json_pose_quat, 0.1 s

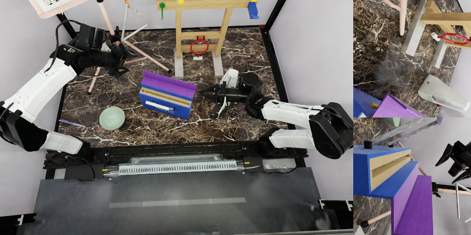R 205 -119 181, 21 97 -14, 1 14 99, 0. L 322 167 249, 42 -58 -69, 36 -59 72, 70. Camera -189 -3 878, 38 -1 -92, -4 -100 -1
{"right": {"position": [0.205, -0.119, 0.181], "rotation": [0.078, 0.072, 0.751, 0.651], "gripper": 0.000}, "left": {"position": [0.322, 0.167, 0.249], "rotation": [0.369, 0.883, 0.258, 0.132], "gripper": 0.070}}

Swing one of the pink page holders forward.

{"right": {"rotation": [0.077, 0.072, 0.752, 0.651]}, "left": {"position": [0.340, 0.162, 0.293], "rotation": [0.383, 0.863, 0.179, 0.274]}}
